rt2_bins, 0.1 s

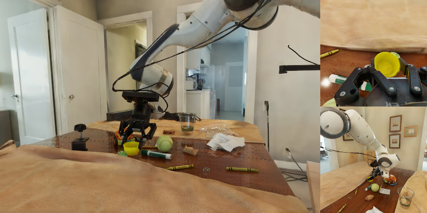R 630 104 50, -26 69 -68, 92 40 5, 59. Camera 187 530 250, 59 -80 -11, -80 -59 -2

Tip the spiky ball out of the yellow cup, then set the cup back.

0 127 128 126 129 129 127 200
